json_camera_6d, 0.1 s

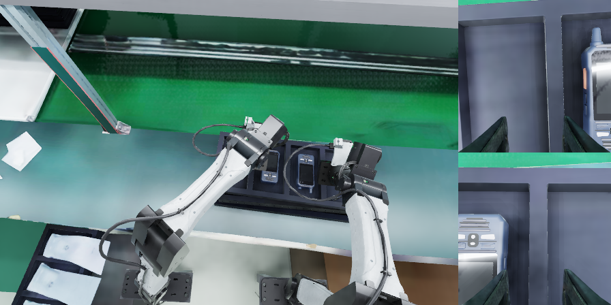R 308 51 748, 6 -14 99, 99 11 -4, 39. L 57 14 731, 2 5 100, 99 17 -3, 41. Camera 837, 2 -42 -91
{"right": {"position": [0.308, 0.051, 0.748], "rotation": [0.100, -0.984, -0.147, 0.993, 0.107, -0.040], "gripper": 0.039}, "left": {"position": [0.057, 0.014, 0.731], "rotation": [0.167, -0.985, 0.041, 0.986, 0.166, -0.027], "gripper": 0.041}}

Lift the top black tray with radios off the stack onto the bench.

{"right": {"position": [0.309, 0.049, 0.749], "rotation": [0.115, -0.981, -0.158, 0.992, 0.122, -0.032], "gripper": 0.038}, "left": {"position": [0.079, 0.016, 0.756], "rotation": [0.140, -0.990, 0.018, 0.990, 0.140, -0.022], "gripper": 0.038}}
